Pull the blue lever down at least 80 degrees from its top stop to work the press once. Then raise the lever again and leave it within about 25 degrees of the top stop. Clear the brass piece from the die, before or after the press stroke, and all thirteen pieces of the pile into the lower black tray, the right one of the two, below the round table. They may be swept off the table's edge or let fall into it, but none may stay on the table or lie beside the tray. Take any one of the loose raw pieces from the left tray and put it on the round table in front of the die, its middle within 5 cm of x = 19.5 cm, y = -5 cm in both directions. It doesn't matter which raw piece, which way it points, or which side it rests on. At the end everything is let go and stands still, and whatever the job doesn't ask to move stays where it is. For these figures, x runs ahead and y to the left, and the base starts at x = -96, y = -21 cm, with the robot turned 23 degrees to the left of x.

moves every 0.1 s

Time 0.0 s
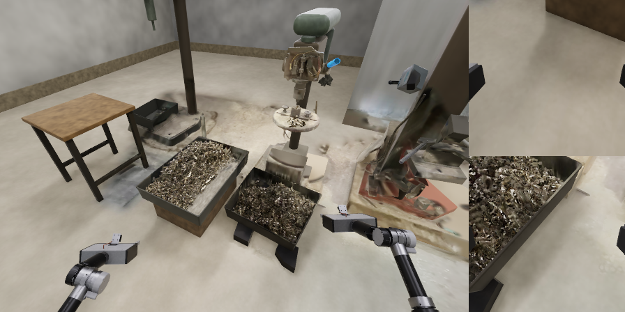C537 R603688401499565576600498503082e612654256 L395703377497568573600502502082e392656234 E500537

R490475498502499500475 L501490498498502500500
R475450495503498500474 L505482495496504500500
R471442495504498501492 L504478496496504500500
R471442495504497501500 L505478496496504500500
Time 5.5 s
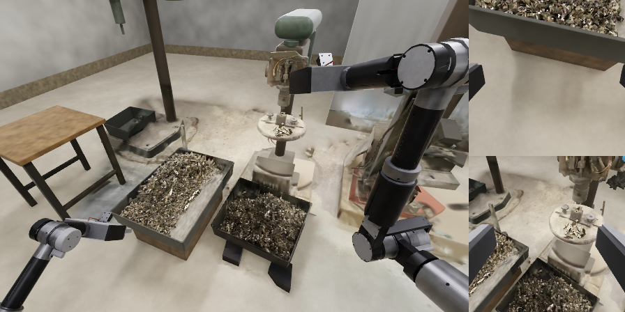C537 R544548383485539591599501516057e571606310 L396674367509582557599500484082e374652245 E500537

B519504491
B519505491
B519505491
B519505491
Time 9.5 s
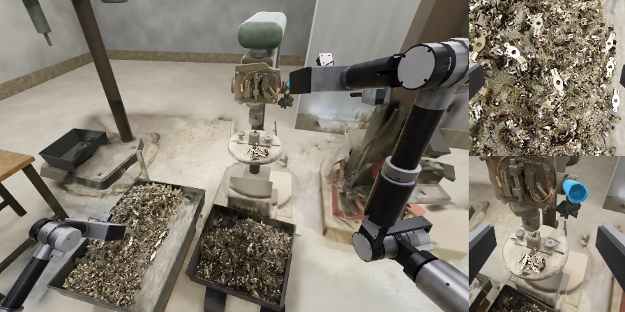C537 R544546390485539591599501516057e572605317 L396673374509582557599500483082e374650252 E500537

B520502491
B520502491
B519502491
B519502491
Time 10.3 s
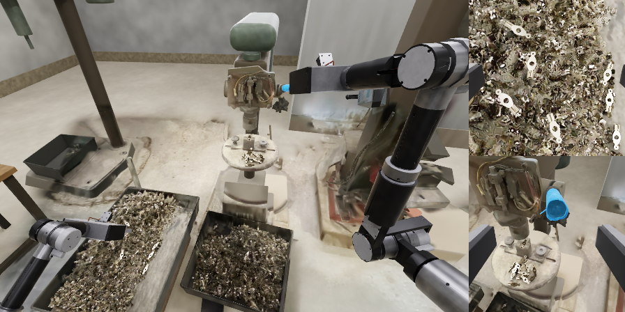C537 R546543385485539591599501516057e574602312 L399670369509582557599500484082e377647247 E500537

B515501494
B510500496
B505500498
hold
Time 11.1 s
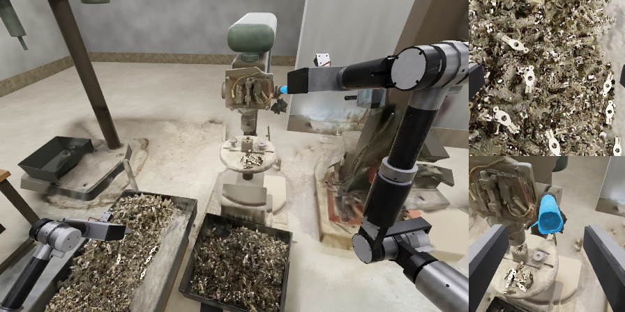C537 R545549391485538591599501516043e573607315 L398674372509582557599500483082e376652251 E500537

R495518531499499500494
R495518531
R495517531
R495517531
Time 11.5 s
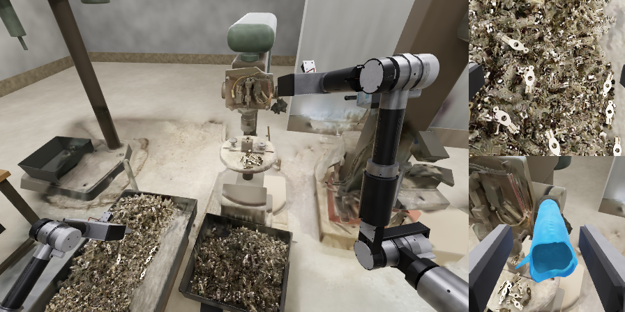C537 R542557406484539591599501517038e575610313 L398674372509582557599500483082e376652251 E500537

R498510517500500499479
R500504503500500499480
R500500500500500500494
hold
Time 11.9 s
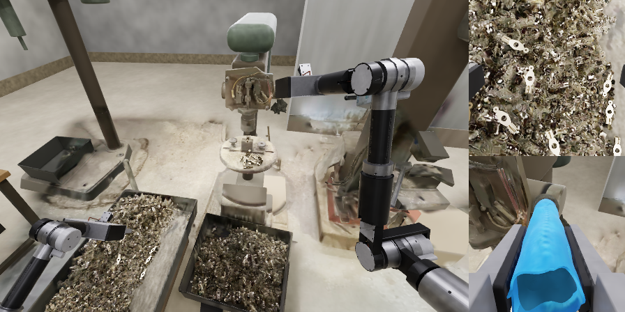C537 R543559409485539591599500517021e576613312 L398674372509582557599500483082e376652251 E500537

hold
hold
R500500500500500500506
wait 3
R499518494505501496500
R498535489510501491500
R499544491510502490500
R500547495510503490500
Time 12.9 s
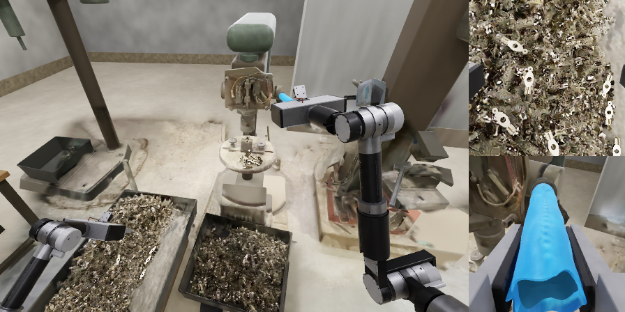C537 R542571406491526596598487512022e581627302 L398674372509582557599500483082e376652251 E500537

R502547502510504491500
R503548507510505491500
R504546513510506492500
R505544519510506493500
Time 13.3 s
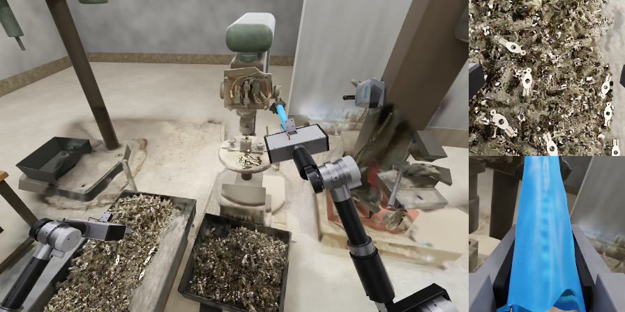C537 R543590410502510599596473501021e589641288 L398674372509582557599500483082e376652251 E500537

R506538524511507494500
R506535527511507494500
R504528527510506496500
R505521527508506498500
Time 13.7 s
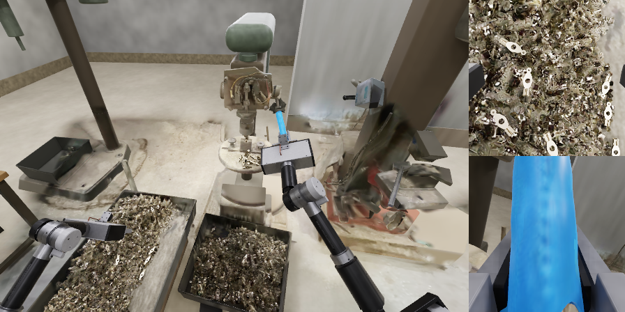C537 R546604422512493599593467486021e589644283 L398674372509582557599500483082e376652251 E500537

R503513516504504498500
R499503503
hold
hold
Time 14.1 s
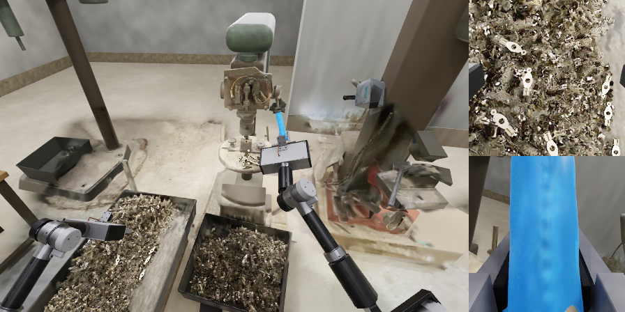C537 R547605425515491598593466483021e587643284 L398674372509582557599500483082e376652251 E500537

hold
R496487482493496502500 L512495505504510509460
R492474464487491504500 L525491511509519517460
R492463463487490506500 L529490512510521519460
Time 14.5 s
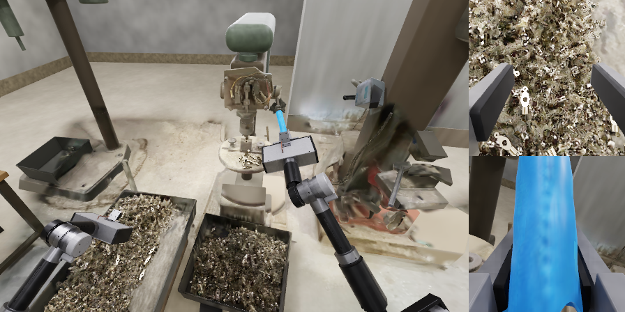C537 R545598415507505600595468495021e588643284 L405672375507578562592519467035e373651252 E500537

R494459469487492507500 L528490511510521519460
R495452477488493509500 L529489511510522519481
R496447484488493510500 L529490511510522519500
R498444494488495511500 L530490512510522519500
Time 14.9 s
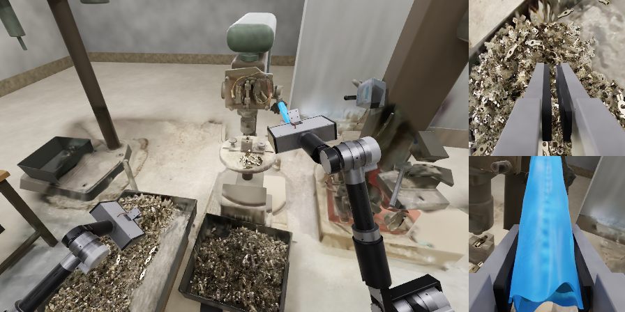C537 R543583407495524597597479510021e584636293 L416668380507570571571546447003e368649255 E500537

R499443500488496512500 L529490511510521519500
R500447508489497512500 L529489512510521519500
R500451513490499511500 L529490512510521519500
R500472508495500506500 L528489512511521519500
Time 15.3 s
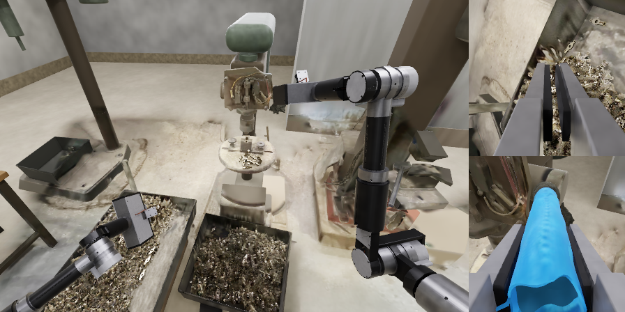C537 R542562409485541590599499517021e574613311 L430663386513560579528574439003e362643264 E500537

R500489503e505492507 L529489511510522519500
R500498500501500500530e508499503 L528489512510521519500
R501499500500500500530 L529489512511521519500
R500500500500500500508 L529489512511521519500
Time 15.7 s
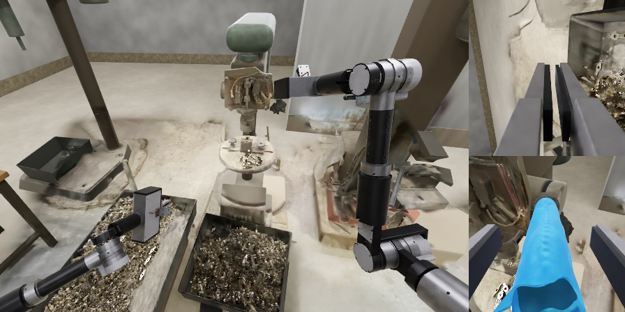C537 R542560409485540590599500517051e575611313 L443658391524552582485585450003e357636274 E500537

L528488512510521519500
L515493507505512511500
L502497503501502502500
Le503504497
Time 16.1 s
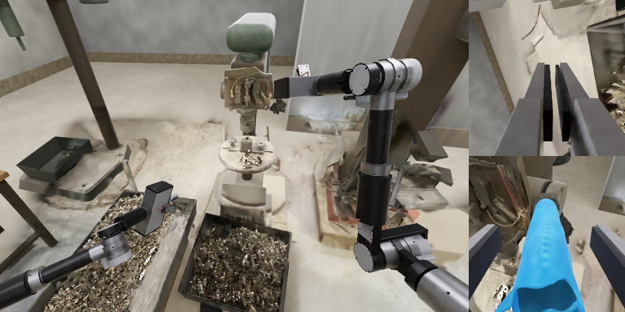C537 R542560409485540590599500517051e575611313 L448655394529550582467585460003e355631281 E500537

Le503504497
hold
hold
R503516481 L524500508508504511500
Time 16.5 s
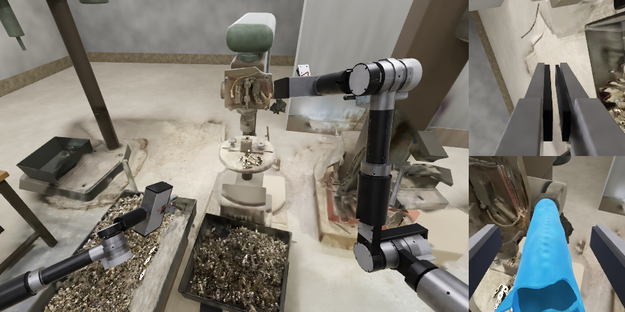C537 R542560408484539591599500517051e574613311 L449656394527549583463585462003e358632281 E500537

R506533463500502500500 L548499516515509522500
R491545474500505500500 L558500517515510524500
R475553490498506500500 L560497518516510523500e560519510
R465553503497506500500e495519481 L560499518516510523500e562519503
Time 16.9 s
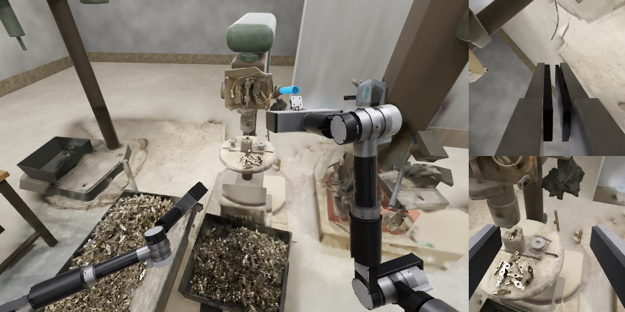C537 R536579400492540591600501509051e573626301 L473655403524537590430571490003e378636289 E500537

R459551512497507500500e495510489 L558501517516509523500
R462550518497507499472 L558498517516510524500
R465548523497507499472 L557498518516510524500e550499511
R471545528496506499491 L557499519516510524500e553499505
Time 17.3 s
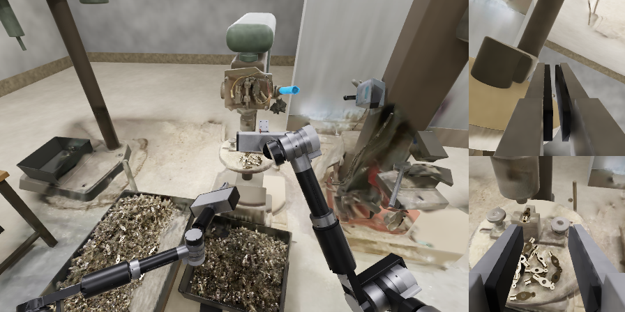C537 R521600409502544590600501497025e568627298 L497655411527523593409539516003e400636296 E500537

R476543533495504500500e495485514 L557500517515510523500
R483538537495504500500e499480520 L557500517516510524500
R490531539496504499500 L558496518517510524500e553480513
R495522537498502499500 L533499511509505514500e536494499
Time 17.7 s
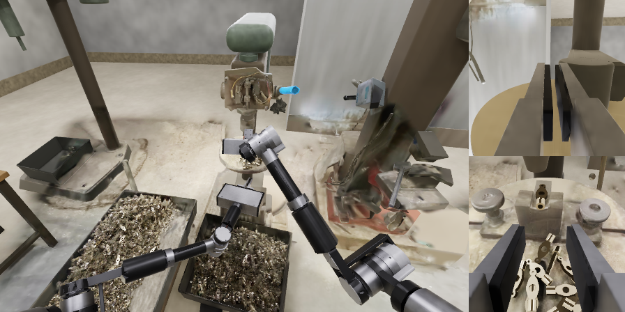C537 R514617425507550586600500492023e565620303 L520654418535512593406500535003e419630301 E500537

R498511533 L507499502
R500505518
R501500504 Le502504496
Le502503496
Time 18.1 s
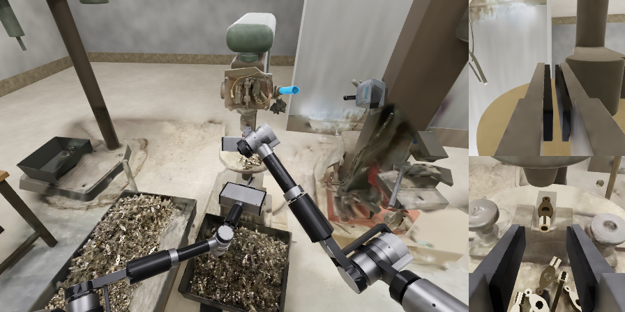C537 R514619431508550587600499492023e565616306 L520654418534512593406499534003e422631300 E500537

hold
hold
hold
hold
hold
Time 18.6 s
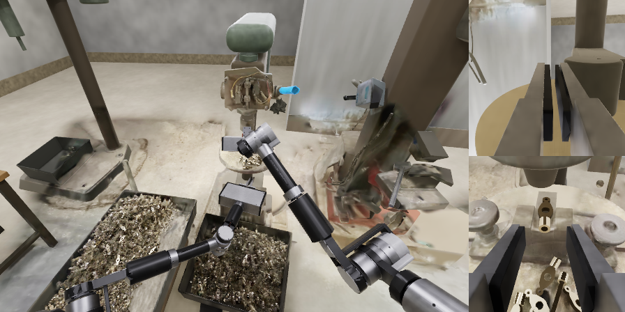C537 R514618431508550587600499492023e564615306 L520655418534512593406499534003e422631300 E500537

hold
R500499512500501500500
R501499523500502500500
R501501515
R500505504
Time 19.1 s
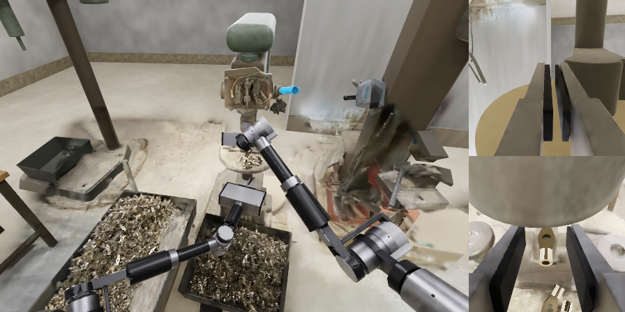C537 R514618438509549587600499490023e563611309 L520655418534512593406499534003e422631299 E500537

R500507500
R500507500
R500505500500500500483
R500502500499500500483
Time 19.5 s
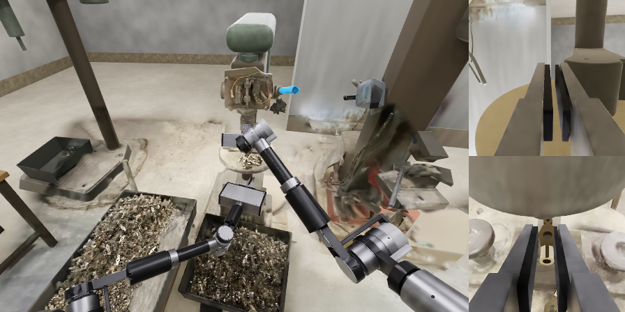C537 R514619438509549587600500490006e563611309 L520655418534512593406499534003e422631299 E500537

hold
hold
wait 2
R500493496
R499485492
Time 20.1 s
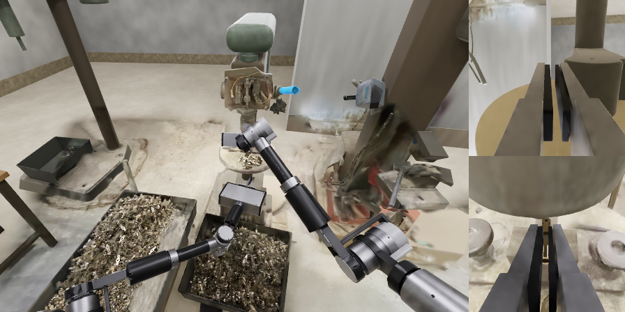C537 R515618437509550586599499490003e563611309 L520655418534512593406499534003e422631299 E500537

R499490495
R500498499
hold
hold
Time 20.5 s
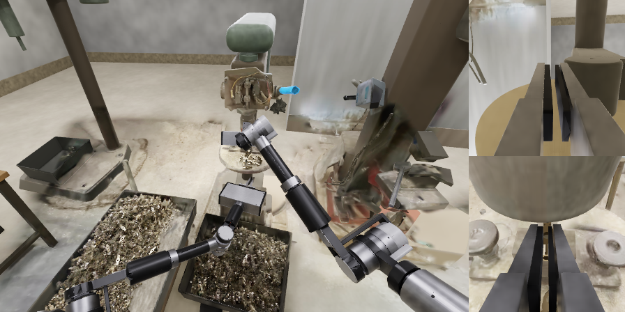C537 R514616436509550586599500490003e563612309 L520655418534512593406499534003e422631299 E500537

R499497494501499500520
R499495488501498500520
R500498492
hold
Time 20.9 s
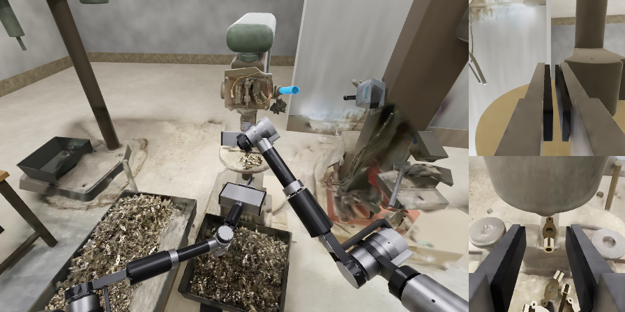C537 R514614433507549587600500492022e564614307 L520655418534512593406499534003e422631299 E500537

hold
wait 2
R501507509499502500500
R503514517
R502510511
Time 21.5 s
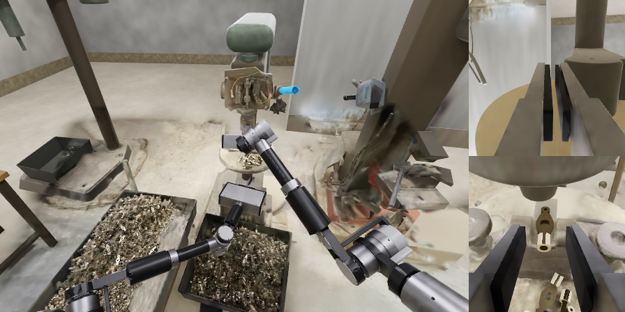C537 R515619436509550586600499490022e563612308 L520655418534512593406499534003e422631299 E500537

R501507503
R500500500 B500500500
R500500500
R498503503
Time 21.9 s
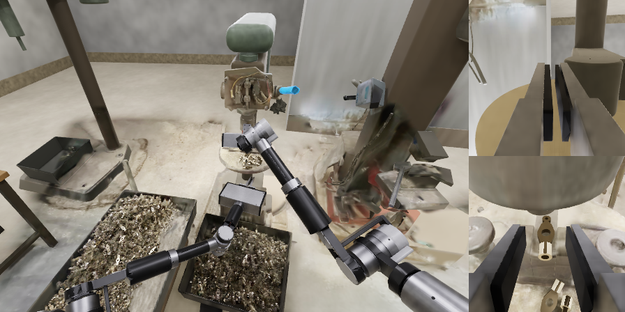C537 R515619437508550586600500490022e564612308 L520655418534512593406499534003e422631299 E500537

hold
hold
hold
R500494491500499500500
R499489481501498500500
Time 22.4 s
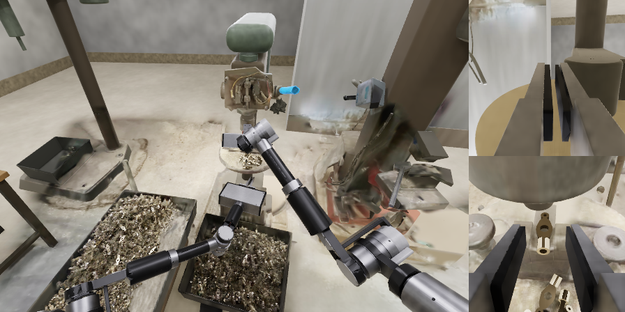C537 R515617434508549587600500491022e564613308 L520655418534512593406499534003e422631299 E500537

R499494488
R500500497
hold
hold
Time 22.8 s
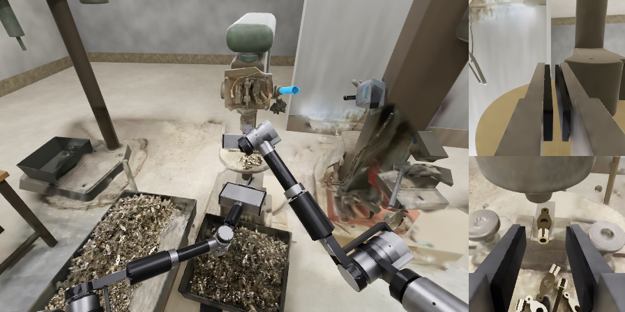C537 R515616432507549587600500491022e565615307 L520655418534512593406499534003e422631299 E500537

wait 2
R500502511500505500500
R500505521500509500500
R499507512499505500500
R498503502
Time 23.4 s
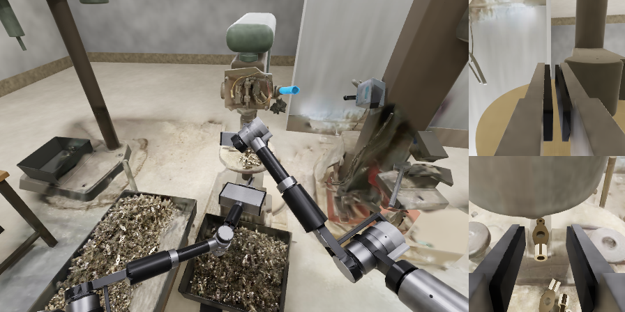C537 R516618437514549586599500484023e561610309 L520655418534512593406499534003e422631299 E500537

R500500500
R500500500
R498503503
R499502501
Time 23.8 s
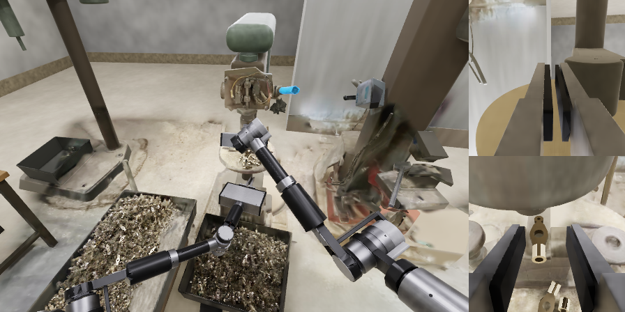C537 R516619437514549586599500484023e561610309 L520655418534512593406499534003e422631299 E500537

R500495500
R500495499
hold
hold
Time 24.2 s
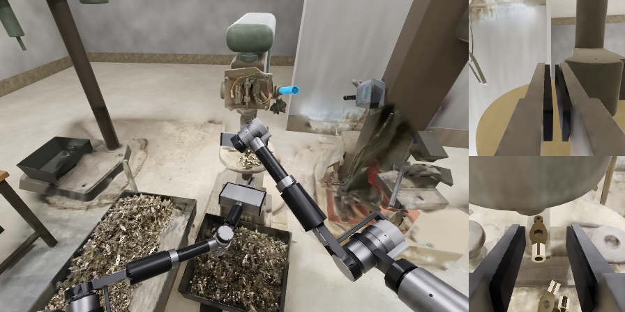C537 R516619437514550586599500484023e561610309 L520655418534512593406499534003e422631299 E500537

hold
R499497495500498500500
R498494490500495500500
R497493488501494501500
R498494488501495501500
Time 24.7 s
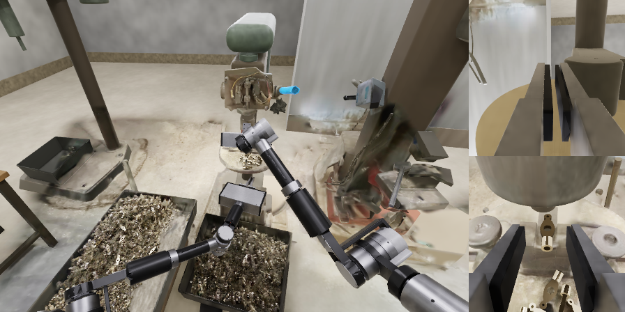C537 R514616433508549587600500491023e563614307 L520655418534512593406499534003e422631299 E500537

R499497493
hold
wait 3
R500501501
R501502503
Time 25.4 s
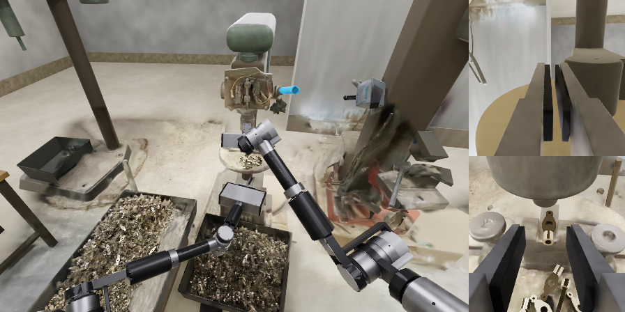C537 R514615432507549587600501492023e564615307 L520655418534512593406499534003e422631299 E500537

R500502504
R500503504
R501503504499500499500
R501502504
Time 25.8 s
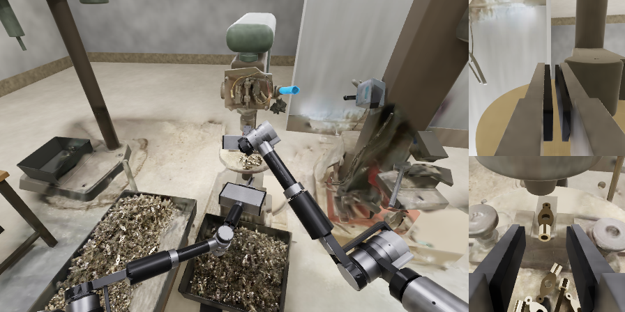C537 R515618433507550586600500492023e564615307 L520655418534512593406499534003e422631299 E500537

R500501504
R500502504
R500502504
R501502504
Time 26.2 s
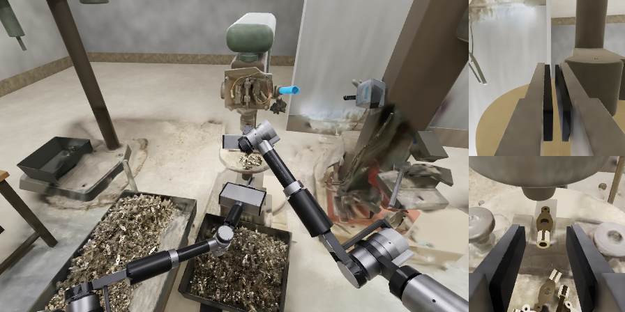C537 R515619435507550586600499492023e564614308 L520655418534512593406499534003e422631299 E500537

R501502504
R500503503
R500504501
R500504501
